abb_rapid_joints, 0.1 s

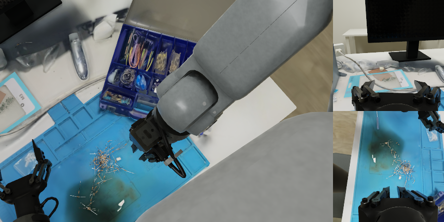R joints 71 62 -115 139 87 -24 -1, 248 -21 107, 5 34 -94, 98 15 10, 19. L joints 99 -74 -33 -129 -12 18 1, 409 205 93, 95 -15 -29, -15 -99 2, 89. Camera 112 -5 955, 21 -14 -97, -55 -84 0
T_ROB_R: MoveAbsJ [70.9,62.2,-115.3,138.6,87.1,-24.2,-0.9], vmax, fine, tool0;
T_ROB_R: g_MoveTo 19.2;
T_ROB_L: MoveAbsJ [98.8,-74.4,-33.1,-129.4,-11.7,18.1,1.3], vmax, fine, tool0;
T_ROB_L: g_MoveTo 89.4;

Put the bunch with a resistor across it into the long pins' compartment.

T_ROB_R: MoveAbsJ [58.6,65.8,-110.2,138.6,93.9,-18.2,13.9], vmax, fine, tool0;
T_ROB_R: g_MoveTo 20.1;
